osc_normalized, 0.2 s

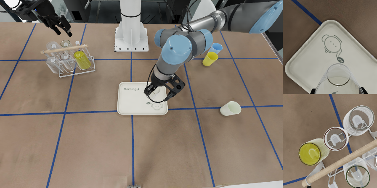R 234 -354 241, 3 16 -99, -37 -92 -16, 74. L 533 106 153, -8 -9 -99, 66 -75 1, 72. Camera 807 4 704, -41 7 -91, 6 100 5

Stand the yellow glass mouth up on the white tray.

[-0.030, -0.045, -0.037, -0.072, 0.013, -0.024, -0.68, 0.035, 0.033, -0.057, -0.008, 0.000, 0.001, 0.28]
